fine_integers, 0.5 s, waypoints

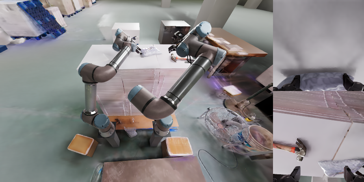R 437 -347 186, 69 9 -72, -13 99 -1, 88. L 686 -84 55, 8 -75 -65, 100 10 1, 88. Camera -340 -4 567, 66 -2 -75, -2 -100 1
43677,-34658,18582,-1618,23732,575,8759,68561,-8403,5519,16171,17756,-7353,8760

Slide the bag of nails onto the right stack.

43678,-34663,18581,-1590,23735,598,8760,68669,-12693,5409,16029,17908,-7350,8760
